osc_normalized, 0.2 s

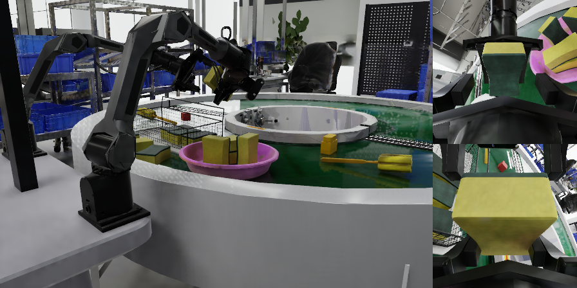R 504 -101 201, 49 77 -40, 66 -3 75, 51. L 464 -43 238, 24 -93 -27, -66 5 -75, 84. Camera -315 -960 327, 65 72 -25, 74 -67 0

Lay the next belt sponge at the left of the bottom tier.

[0.000, 0.000, 0.000, 0.000, 0.000, 0.000, 0.17, 0.002, -0.009, 0.001, 0.000, 0.000, 0.000, -0.98]
